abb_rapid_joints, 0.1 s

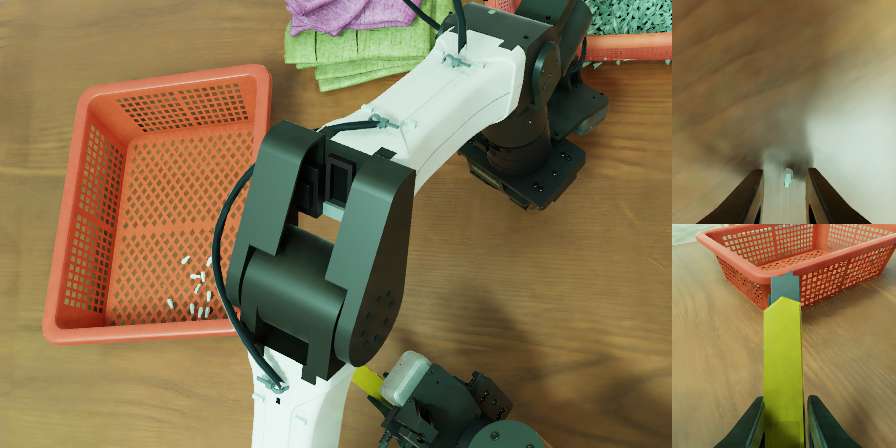R joints 73 116 37 64 10 3, 172 190 79, 46 85 -26, 88 -48 0, 20. L joints -23 130 98 -58 0 14, 396 92 14, -1 1 -100, -59 -81 0, 20. Camera -1 -2 852, 38 30 -88, 14 -95 -27
T_ROB_R: MoveAbsJ [73.0,115.6,36.6,64.1,10.4,2.7], vmax, fine, tool0;
T_ROB_R: g_MoveTo 19.6;
T_ROB_L: MoveAbsJ [-23.0,129.7,97.6,-58.3,-0.1,14.0], vmax, fine, tool0;
T_ROB_L: g_MoveTo 20.3;

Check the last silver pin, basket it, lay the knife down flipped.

T_ROB_R: g_MoveTo 0.0;
T_ROB_L: g_MoveTo 17.4;
